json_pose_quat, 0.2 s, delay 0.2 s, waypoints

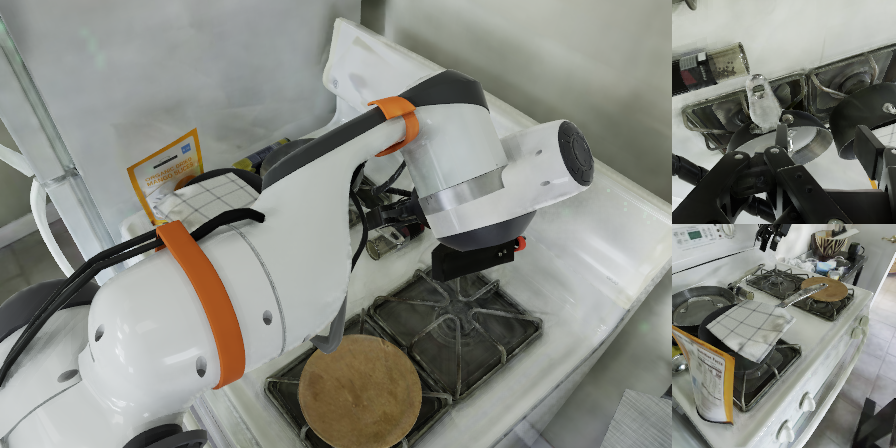R 701 64 192, -8 64 -76, -94 20 27, 53. Camera 288 -301 791, 44 51 -74, 76 -65 0
{"arm": {"position": [0.701, 0.064, 0.192], "rotation": [0.164, -0.555, 0.758, 0.301], "gripper": 0.053}}

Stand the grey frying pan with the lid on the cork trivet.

{"arm": {"position": [0.729, 0.109, 0.168], "rotation": [0.206, -0.630, 0.711, 0.236], "gripper": 0.068}}
